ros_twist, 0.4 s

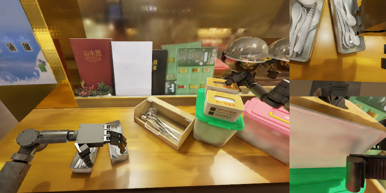R 760 -518 306, 34 78 -53, -73 57 38, 45, tips -58 -64 137, -70 -117 137, -43 -129 132, -6 -90 62. L 368 186 160, -20 5 -98, 62 -77 -17, 122, tips -62 50 146, -90 184 128, -69 212 122, -11 105 32. Base. Camera 53 -1 706, 81 0 -58, 1 -100 0

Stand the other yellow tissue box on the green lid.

right_twist: {linear: {x: 0.001, y: 0.009, z: -0.015}, angular: {x: 0.01, y: 0.01, z: 0.01}}
right_gripper: {position: 0.068}
right_thumb: {thumb_x: -0.002, thumb_y: 0.021, thumb_z: 0.015}
right_index: {index_x: -0.012, index_y: -0.023, index_z: 0.011}
right_middle: {middle_x: -0.022, middle_y: -0.044, middle_z: 0.020}
right_ring: {ring_x: 0.000, ring_y: 0.000, ring_z: 0.000}
left_twist: {linear: {x: 0.000, y: 0.000, z: 0.000}, angular: {x: 0.00, y: 0.00, z: 0.00}}
left_gripper: {position: 0.124}
left_thumb: {thumb_x: 0.000, thumb_y: 0.000, thumb_z: 0.000}
left_index: {index_x: 0.000, index_y: 0.000, index_z: 0.000}
left_middle: {middle_x: 0.000, middle_y: 0.000, middle_z: 0.000}
left_ring: {ring_x: 0.000, ring_y: 0.000, ring_z: 0.000}
cmd_vel: {linear: {x: 0.000, y: 0.000}, angular: {z: 0.000}}
